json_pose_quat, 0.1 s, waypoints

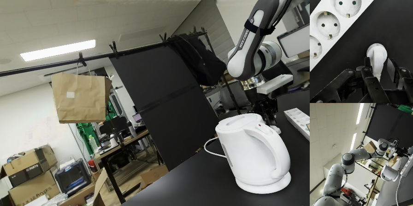R 746 -95 44, 0 0 -100, 17 98 0, 33. Camera 307 507 326, 93 -37 0, -34 -84 -42
{"arm": {"position": [0.746, -0.095, 0.044], "rotation": [0.001, 0.088, 0.996, 0.002], "gripper": 0.033}}

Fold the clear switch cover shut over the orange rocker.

{"arm": {"position": [0.702, -0.099, 0.084], "rotation": [-0.001, -0.062, 0.998, 0.000], "gripper": 0.032}}
